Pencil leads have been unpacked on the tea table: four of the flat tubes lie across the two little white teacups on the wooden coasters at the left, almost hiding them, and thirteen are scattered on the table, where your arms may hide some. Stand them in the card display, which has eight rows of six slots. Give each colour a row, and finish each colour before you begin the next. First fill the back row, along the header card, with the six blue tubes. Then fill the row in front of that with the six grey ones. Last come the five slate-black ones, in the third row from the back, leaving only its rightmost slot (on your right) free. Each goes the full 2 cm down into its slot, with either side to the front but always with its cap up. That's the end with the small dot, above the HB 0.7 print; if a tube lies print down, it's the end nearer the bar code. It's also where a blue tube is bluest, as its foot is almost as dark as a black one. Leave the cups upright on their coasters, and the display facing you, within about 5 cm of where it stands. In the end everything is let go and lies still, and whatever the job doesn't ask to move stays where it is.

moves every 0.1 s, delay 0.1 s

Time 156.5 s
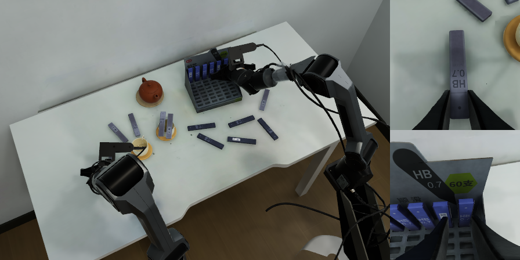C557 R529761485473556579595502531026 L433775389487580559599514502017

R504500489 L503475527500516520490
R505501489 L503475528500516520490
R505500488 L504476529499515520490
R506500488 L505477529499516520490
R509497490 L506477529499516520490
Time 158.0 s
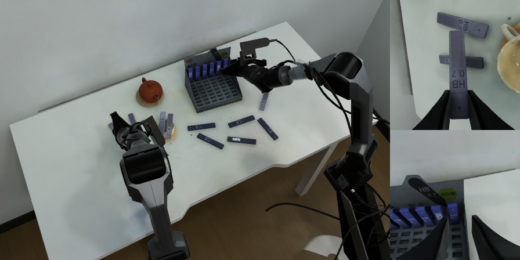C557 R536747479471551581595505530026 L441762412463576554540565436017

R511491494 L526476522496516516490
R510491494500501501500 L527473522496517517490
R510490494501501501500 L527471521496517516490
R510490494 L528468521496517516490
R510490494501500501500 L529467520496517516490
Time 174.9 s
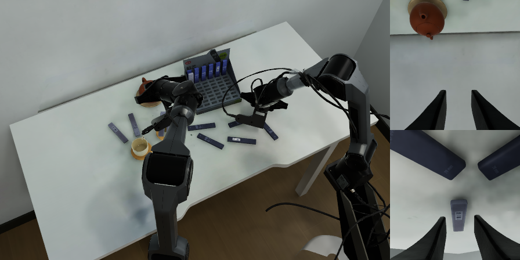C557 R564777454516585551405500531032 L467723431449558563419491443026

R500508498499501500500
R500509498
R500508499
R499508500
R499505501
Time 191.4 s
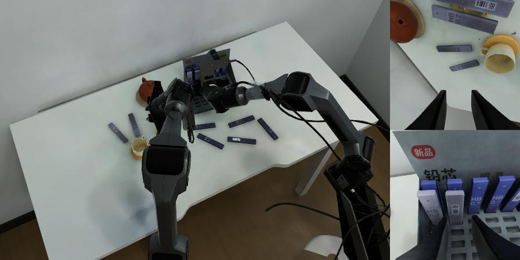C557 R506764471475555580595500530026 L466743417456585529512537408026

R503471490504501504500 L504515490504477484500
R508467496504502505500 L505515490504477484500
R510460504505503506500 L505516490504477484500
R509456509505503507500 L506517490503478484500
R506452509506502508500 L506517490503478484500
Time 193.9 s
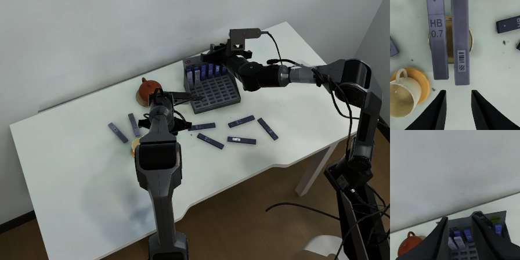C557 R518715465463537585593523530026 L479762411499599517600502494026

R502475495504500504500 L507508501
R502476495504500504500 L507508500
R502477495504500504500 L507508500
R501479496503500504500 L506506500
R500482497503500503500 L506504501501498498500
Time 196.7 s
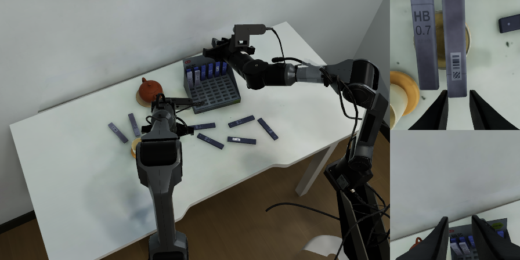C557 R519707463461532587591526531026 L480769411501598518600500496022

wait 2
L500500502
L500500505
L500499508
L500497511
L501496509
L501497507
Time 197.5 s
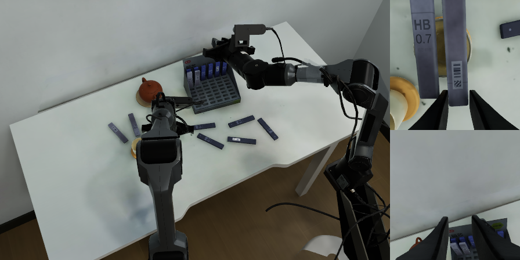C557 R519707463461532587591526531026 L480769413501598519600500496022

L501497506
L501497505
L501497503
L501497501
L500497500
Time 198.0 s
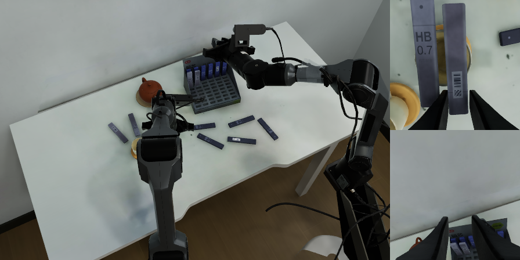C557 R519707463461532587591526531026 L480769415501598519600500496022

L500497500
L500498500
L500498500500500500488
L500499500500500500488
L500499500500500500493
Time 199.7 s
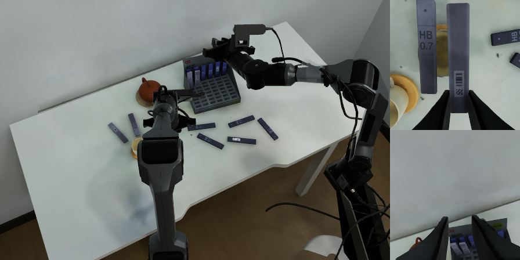C557 R519707463461532587591526531026 L483763414500599517600499504017

L526495483500477499490
L528499479499476499490
L528500478499476499490
L527499478500476499490
L525502478500476500490
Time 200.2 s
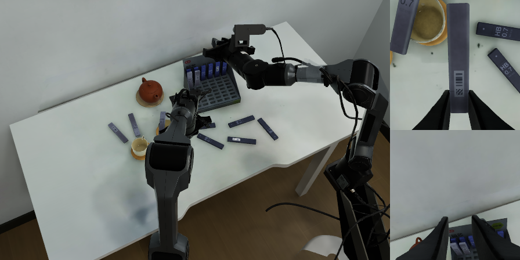C557 R519707463461532587591526531026 L495762407496599515594498535017

L523505479501476500490
L517513482500475501490
L511518486501475500490
L504523492501476501490
L500528495500476501490
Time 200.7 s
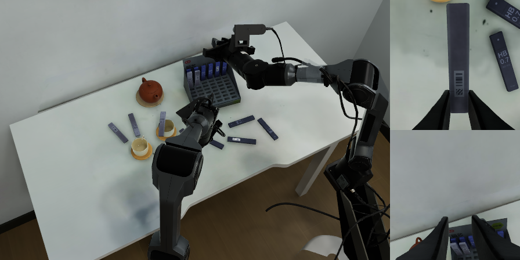C557 R519707463461532587591526531026 L504765400491599512576499565017

L498528495500477501490
L497525494501477501490
L497516496502485501490
L498514498501490501490
L498514499501494501490
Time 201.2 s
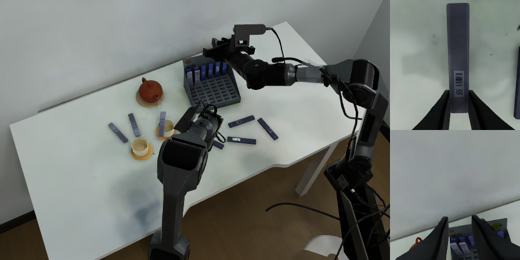C557 R519707463461532587591526531026 L504774398487599509552500585017

L498514499501496502490
L498511499501497502490
L498510499
L498511499
L497512499
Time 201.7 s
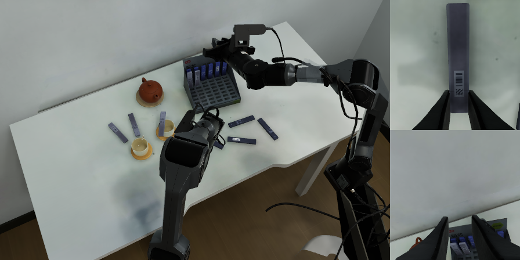C557 R519707463461532587591526531026 L504777398485598509546499589017

L497513498
L497510498
L497507498
L497504498
L498503498500502500515
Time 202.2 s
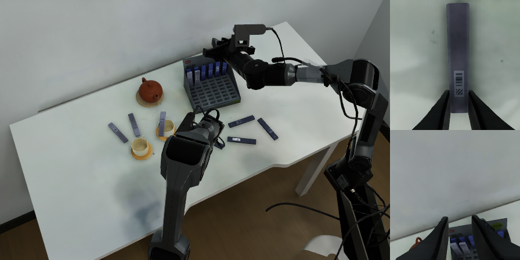C557 R519707463461532587591526531026 L504780398485598509547499589017

L498502499500501500515
L499501500500501500511
hold
hold
hold
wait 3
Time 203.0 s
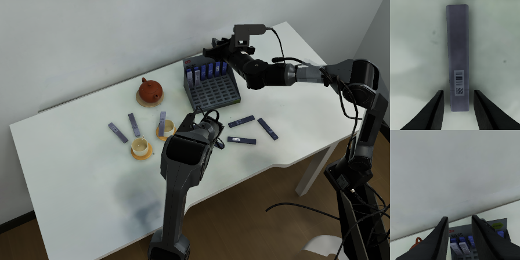C557 R519707463461532587591526531026 L504781398485598509547499588031

hold
hold
R497502496504495495507 L500491500
R493505492508490490507 L499481500
R491508488510488487500 L490472496502495499500
R490509486510487486500 L480465493505490499500
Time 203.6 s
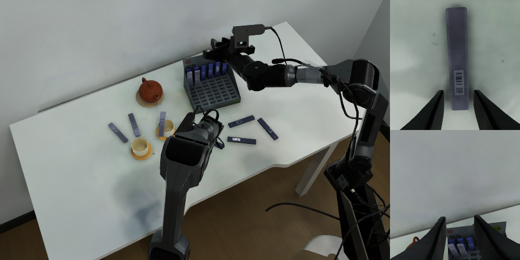C557 R518708463460529587591519536031 L503778398485598510548499587031

R491508487509488488500 L477467491505488498500
R492507488508488489500 L471472486504486498500
R493507488508489490500 L468475485504486499500
R492507488508489489500 L466476483504486499500
R493508488508489489500 L465476482505486499500
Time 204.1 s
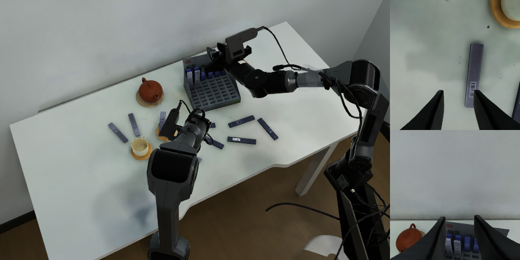C557 R515711459451526583586499551031 L493767394485598515536491593031

R493508487508488489500 L464476482505487500500
R493509487508488489500 L464476482505487500500
R493508487508488489500 L464476482506487500500
R494508487509489488500 L464476481506487500500
R495509488509489488500 L464477480506487500500
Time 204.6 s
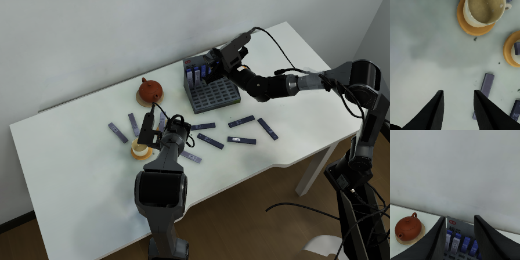C557 R512713454442523578576481562031 L479758388483596521519483597031

R495509488508489489500 L464477480506487501500
R495510487508489489500 L465478479506487501500
R496510488508489489500 L466478479506487501500
R496510488508489489500 L466478478506487501500
R496510488508489489500 L467478477506487501500
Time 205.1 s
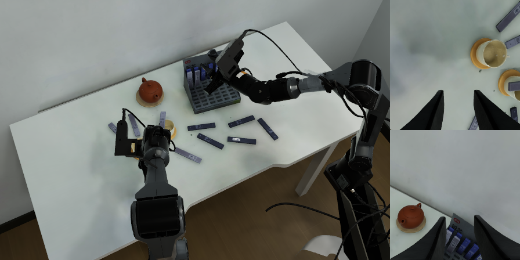C557 R509716450434523572562463569031 L463749380477594526501473596031

R497510488508490489500 L468478477506487501500
R497511487510488487500 L480485484504491500500
R497513486512487486500 L492492491502495499500
R496515485513485485500 L501498496
R496516485513485484500 L503499497
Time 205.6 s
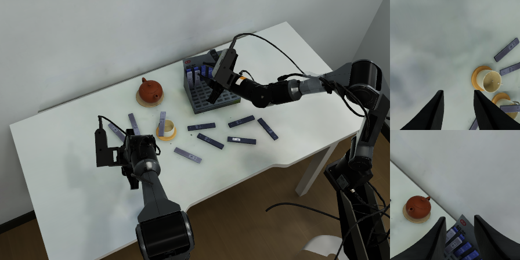C557 R506719444426524563542444571031 L453743374471591528489467594031

R497516485513485484500 L503499498
R497517485513486484500 L502498498
R498518485513486484500 L502498498
R499518485513486484500
R499520485513485484500
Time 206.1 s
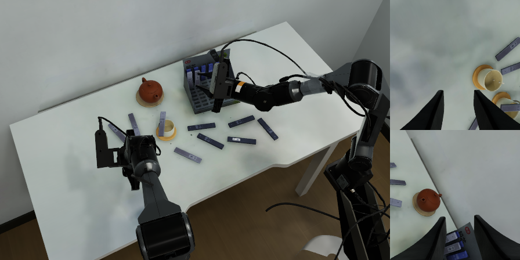C557 R503724437419528551513424564031 L454743373472592528487468594031

R499520485513485484500
R500521485513485484500
R500522485513485484500
R501523485513486484500
R501524486513486484500
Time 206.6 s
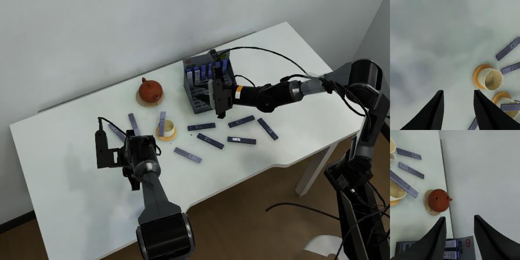C557 R501729430415535538485413547031 L454743373472592528487468594031

R501526486513486484500
R501527485513485484500
R501526485513485484500
R501525485513485484500
R500523486513486485500
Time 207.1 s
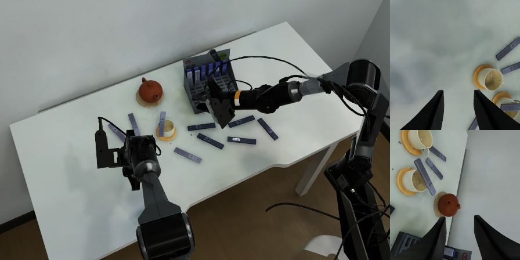C557 R501736424415545527460411523031 L454743373472592528487468594031

R500522486513486485500
R499522485514486485500
R500523484514485485500
R500523484514485485500
R501523484514485485500
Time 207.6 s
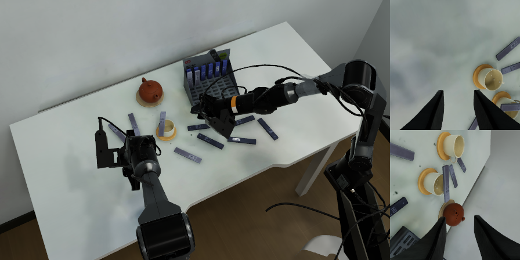C557 R501743418420556520442419494031 L454743373472592528487468594031

R501523484514486485500
R501524485514487486500
R502524486514487486500
R502524486515487486500
R503524486515486485500
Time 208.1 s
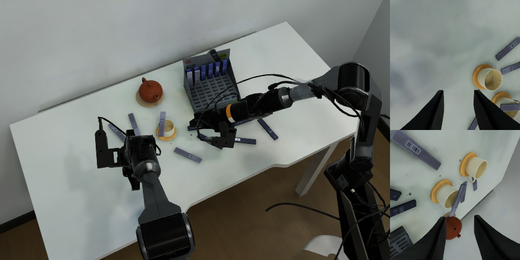C557 R500750411426566516433434465031 L454742373472592528487468594031

R503524486516486485500
R503525486516486486500
R504525486516487486500
R504525487516487486500
R504525488516488487500
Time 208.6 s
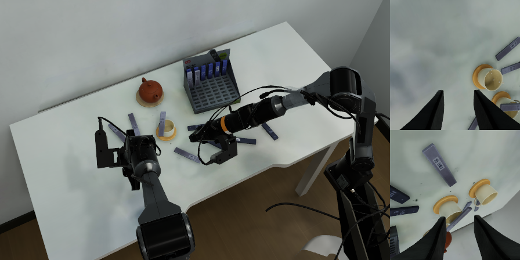C557 R501757404435574516435457437031 L454742373472592528487468594031

R504525490517488487500
R505526491517487487500
R505526493518488487500
R505526495518488487500
R505524498515490490500
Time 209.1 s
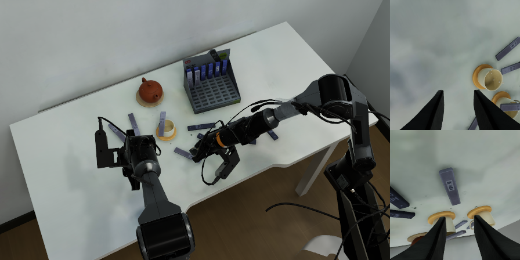C557 R501766398443579522445483418031 L454742373472592528487468594031

R504522501511494492500
R504519503508496494500
R504515504505499495500
R504513504503500497500
R504512504502502498500
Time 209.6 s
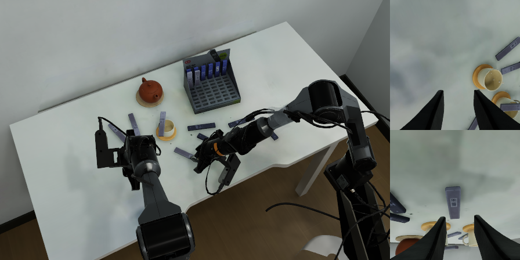C557 R501772397447581525454498411031 L454742373472592528487468594031

R504513504
R504515503
R505514503
R505511502
R505508502
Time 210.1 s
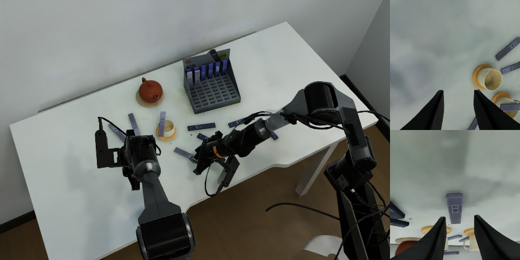C557 R501775398446580527454499411031 L454742373472592528487468594031

R506507502
R506507502
R506507502
R505506502
R505505502
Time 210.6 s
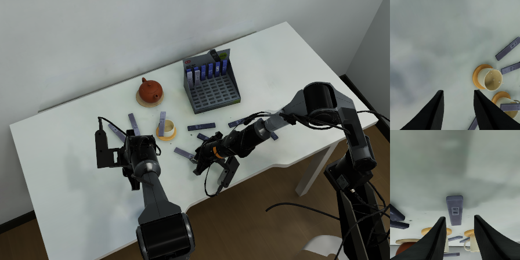C557 R501776398447580527453499412031 L454742373472592528487468594031

R503503502
R502501501
hold
hold
hold
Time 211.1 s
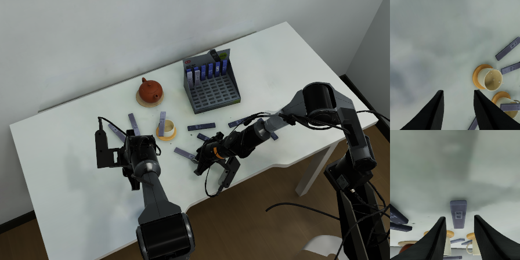C557 R502777398448581528452500412031 L454742373472592528487468594031

hold
R501503500
R501506501
R501508501
R501509502500499500500
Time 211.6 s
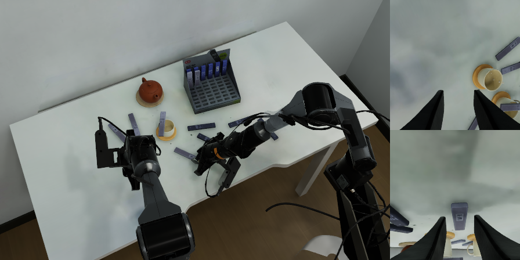C557 R502778398449581528452500412031 L454742373472592528487468594031

R500508501
R499508501
R499505500
R499503499
R499502499
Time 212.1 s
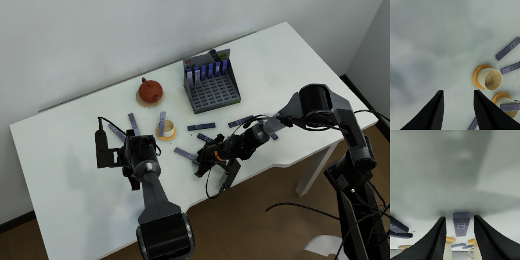C557 R503780399448581529453501412031 L454742373472592528487468594031

R499502499
R499502499
R499502499
R499502499499499500478
R500502500499499500478
R500502501500500500488
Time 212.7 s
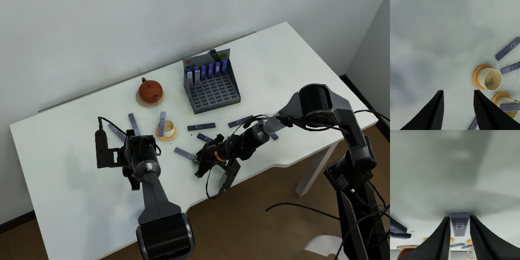C557 R502780398448581528453500412020 L454742373472592528487468594031

R501502501500500500493
R501502500500500500493
R501502500500500499493
R501502500
hold
